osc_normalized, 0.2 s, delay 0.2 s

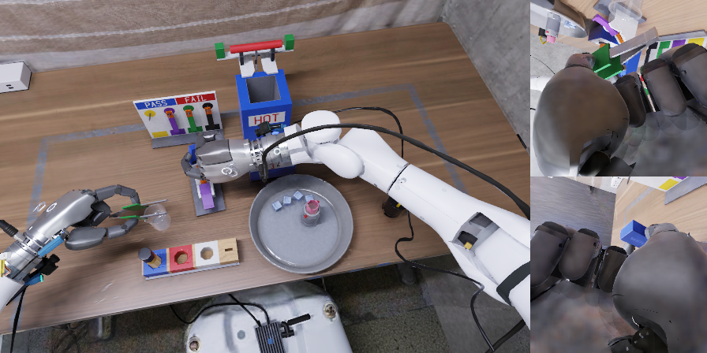R 580 81 120, 67 50 -55, 36 -87 -35, 18, tips -10 -155 231, -7 -177 232, 4 -143 136, 26 -145 127, 36 -153 115. L 455 209 143, -1 -78 -63, 97 -15 17, 23, tips -46 154 223, -46 185 224, -16 144 127, 5 147 123, 21 152 116. Camera 171 6 763, 45 -9 -89, -20 -98 0

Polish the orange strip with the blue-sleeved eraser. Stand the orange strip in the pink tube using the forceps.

[-0.102, -0.001, -0.076, -0.003, -0.003, 0.004, 0.79, 0.000, 0.000, 0.000, 0.000, 0.000, 0.000, 0.000, 0.000, 0.000, 0.000, 0.000, 0.000, 0.000, 0.000, 0.000, 0.000, 0.000, 0.000, 0.000, 0.000, 0.000, 0.52, 0.000, 0.000, 0.000, 0.000, 0.000, 0.000, 0.000, 0.000, 0.000, 0.000, 0.000, 0.000, 0.000, 0.000, 0.000]
